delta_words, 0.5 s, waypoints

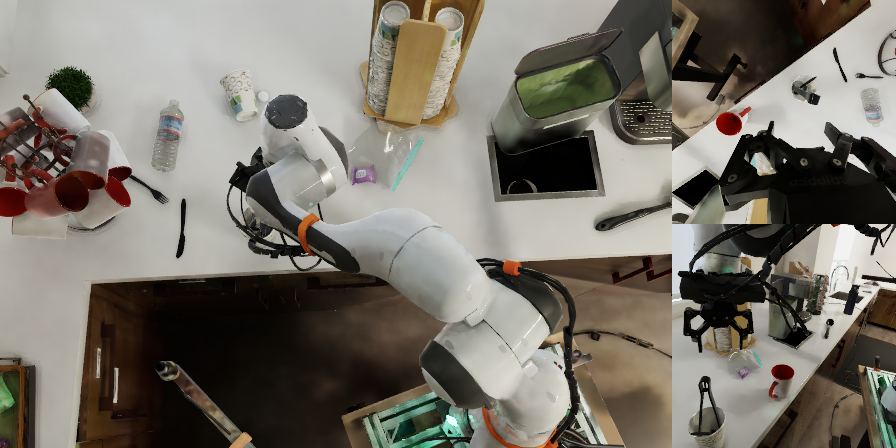R -112 1234 437, -9 100 -4, -84 -6 54, 84. Camera 1517, 0 96 28, 100 0 0

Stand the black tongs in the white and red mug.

R left 56 down 38 near 9 tipnear 2 cw 8 tipright 2
